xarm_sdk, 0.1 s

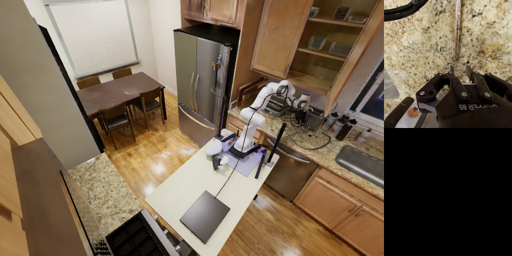R 556 -355 109, -9 -21 -97, 38 90 -22, 37. Camera -1413 -451 1382, 58 49 -65, 65 -76 0
arm.set_servo_cartesian([556.0, -354.8, 109.5, -167.1, 0.1, 157.1])
arm.set_gripper_position(357)

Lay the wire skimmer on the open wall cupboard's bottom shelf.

arm.set_servo_cartesian([553.8, -354.4, 108.7, -167.2, 0.1, 157.1])
arm.set_gripper_position(363)
